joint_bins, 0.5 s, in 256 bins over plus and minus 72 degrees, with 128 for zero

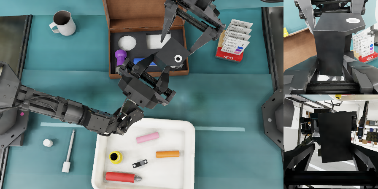R joints -46 12 9 65 89 58, 140 -78 243, -73 55 -40, -55 -83 -13, 63. L joints -7 26 16 110 74 -125, 123 -48 201, 83 -55 5, -53 -82 -20, 29. Camera -159 -11 792, 30 3 -95, 2 -100 -2

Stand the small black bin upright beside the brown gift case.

127 129 125 126 137 129 229 127 128 128 128 128 129 0
